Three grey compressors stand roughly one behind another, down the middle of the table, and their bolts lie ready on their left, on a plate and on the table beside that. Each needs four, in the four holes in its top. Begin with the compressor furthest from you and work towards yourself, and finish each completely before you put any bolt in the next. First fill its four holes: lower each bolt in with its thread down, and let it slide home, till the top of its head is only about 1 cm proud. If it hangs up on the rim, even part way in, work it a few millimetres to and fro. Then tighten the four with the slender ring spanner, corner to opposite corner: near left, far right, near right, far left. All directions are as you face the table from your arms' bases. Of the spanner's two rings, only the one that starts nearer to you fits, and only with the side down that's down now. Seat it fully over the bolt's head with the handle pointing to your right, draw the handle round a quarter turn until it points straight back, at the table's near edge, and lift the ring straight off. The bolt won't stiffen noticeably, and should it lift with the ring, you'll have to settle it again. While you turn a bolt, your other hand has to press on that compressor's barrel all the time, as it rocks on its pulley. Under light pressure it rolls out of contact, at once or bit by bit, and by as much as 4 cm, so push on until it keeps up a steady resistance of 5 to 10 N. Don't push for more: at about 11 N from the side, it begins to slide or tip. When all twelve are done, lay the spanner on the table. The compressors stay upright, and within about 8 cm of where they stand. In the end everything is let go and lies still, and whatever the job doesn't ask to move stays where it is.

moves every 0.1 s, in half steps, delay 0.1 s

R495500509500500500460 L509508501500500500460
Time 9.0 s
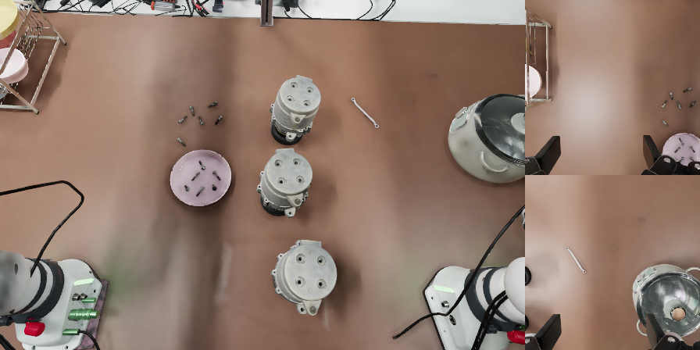C568 R636595391493600496600507501089e638549277 L379597396499600505600501500088e374547275

R489500514500500500460 L515516502500500500460
R473510535498508499460 L540542503499504502460
R457516554498516499460 L563562507499508502466
R435546566496538495463 L594594509498516503475
R421572574494556494474 L612616510497524505484
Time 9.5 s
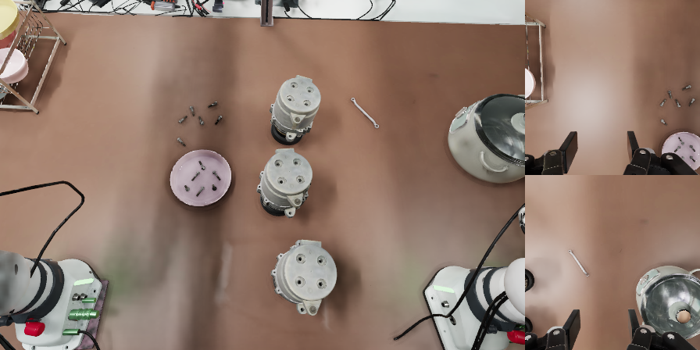C568 R632597395492600496600507497049e637550280 L384603396499600504600501497053e375547275

R423598564494572490484 L621630511495530509493
R429612553494582487494 L621634511496536511500
R441616533494588487500 L618632512494540510500
R450616514495592485500 L615630514494544510500
R461614500496594486500 L612628515492548509500
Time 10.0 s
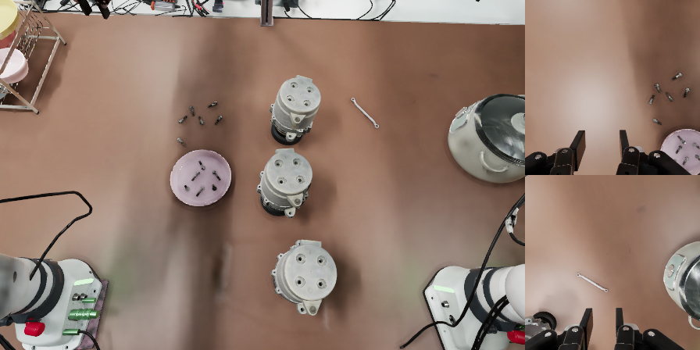C568 R617615404495600493588501453028e633555290 L408627397496600500597504477041e380550282

R467612490497596485500 L610628518492552509500
R472610484497596485500 L612628519490552508500
R475610479498598483500 L612628522490554508500
R476610477498598483500 L615628526489552507500
R477610475498598483500 L617628530490552506500
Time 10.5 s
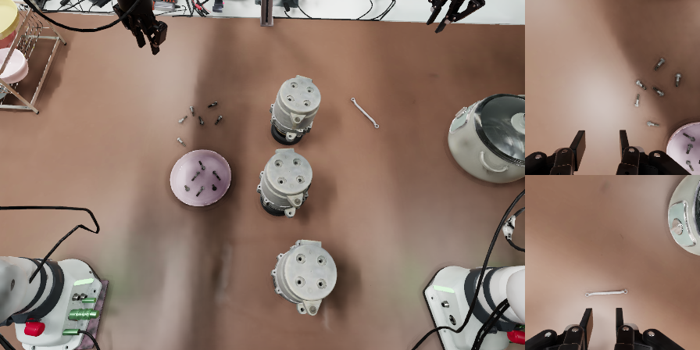C568 R609636404498600491547493412028e630556292 L428652397490599495585506448041e387558294

R479612473499596481500 L618632532488550505500
R480612472499596481500 L617634534488548505500
R481616470502596480500 L616638536489546503500
R481616470502596480500 L614642535489542503500
R482620468504594481500 L599630533492534502500
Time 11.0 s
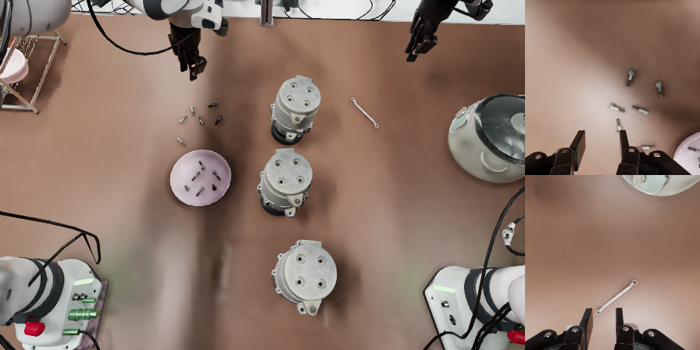C568 R603657399503599488487489401028e626558294 L449678398485598490566503425041e397573308

R483622467504592481500 L584616531492528502500
R484630468504590481500 L559586530495520501500
R484634465506588482500 L539560528497514501500
R486626469506576482500 L521534524499510502500
R488616472505564487500 L512518519499506502500
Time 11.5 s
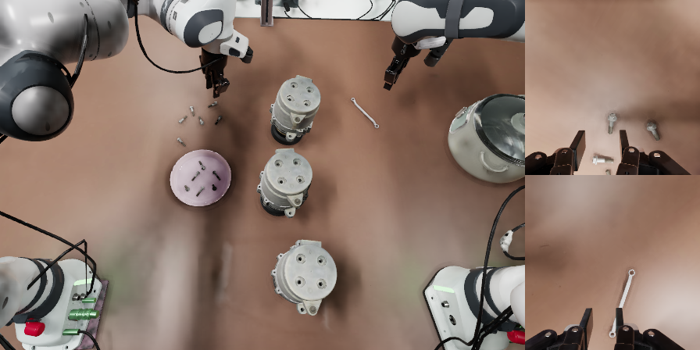C568 R598681394507599487435494424028e621563298 L462698400484598488556499417041e405591317

R493588480505546491500 L508506514501506503500
R498566487506532494500e464518506 L506502510
R500540493504520498500e466510499 L505500508500504504500
R499526495503512499500 L504498505
R498514496504508500500 L504498505
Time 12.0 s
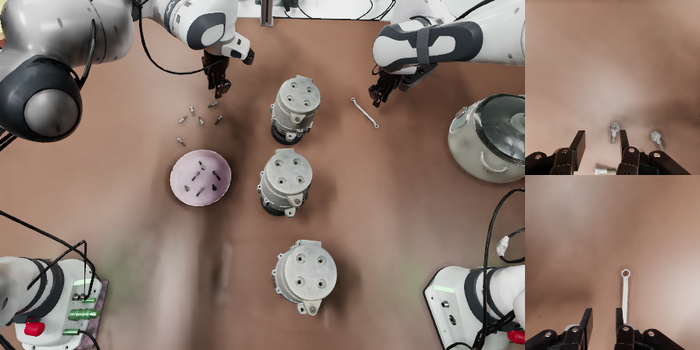C568 R597697391510599486420499441028e615567302 L463701402484598489555499416041e406594318

R499510497503506502500 L502496504
R499506497503506502500e478500490 L501496503
R500504496502506501500e475500488 L501496503
R498504496 L501496503
R496504495 L501496503
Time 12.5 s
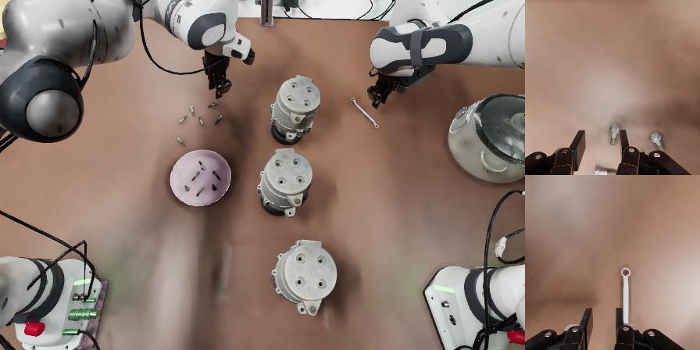C568 R597698391510599486418501443028e612568302 L463701402484598489555499416041e406594318

R499502495 L501496503
L501496503
L501496503
L501496503
L501498503
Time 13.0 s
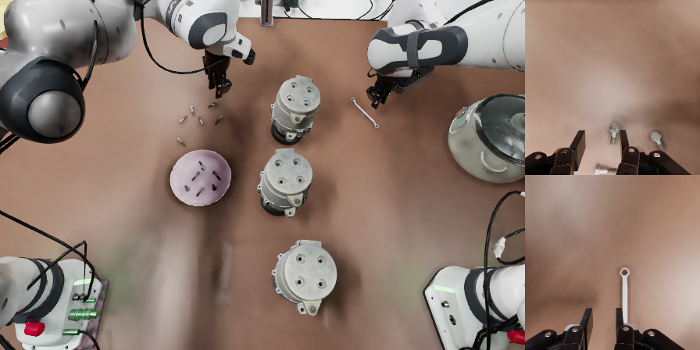C568 R597698391511598486417501444028e611568301 L463701402483598488554500416041e407595318

R500502496
L496500502
L496500502
L496500502
hold
